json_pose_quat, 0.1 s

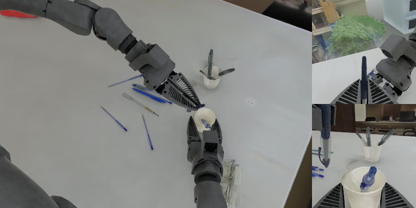R 527 -205 30, 82 48 -31, 50 -87 0, 68. L 485 -183 151, 4 -88 -48, -97 8 -22, 9. Camera 18 -372 825, 49 34 -81, 57 -82 0
{"right": {"position": [0.527, -0.205, 0.030], "rotation": [0.153, -0.780, -0.209, -0.569], "gripper": 0.068}, "left": {"position": [0.485, -0.183, 0.151], "rotation": [0.305, 0.539, -0.669, 0.412], "gripper": 0.009}}

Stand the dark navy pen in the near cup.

{"right": {"gripper": 0.066}, "left": {"position": [0.500, -0.211, 0.158], "rotation": [0.348, 0.512, -0.629, 0.470], "gripper": 0.004}}
